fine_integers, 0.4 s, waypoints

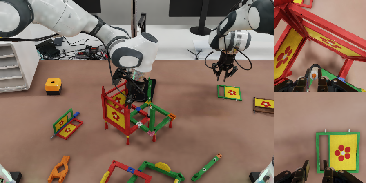R 622 -486 86, 1 0 -100, -25 -97 -1, 28. L 324 29 130, 4 26 -97, 97 -24 -2, 14. Camera -502 0 817, 81 -1 -59, 0 -100 1
62210,-48587,8636,-31100,3974,-153,2829,32407,2929,12974,-23185,-18182,-2859,1415

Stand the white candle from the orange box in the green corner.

62209,-48591,8641,-31087,3961,-150,2760,32331,2908,12595,-23217,-18231,-2814,5
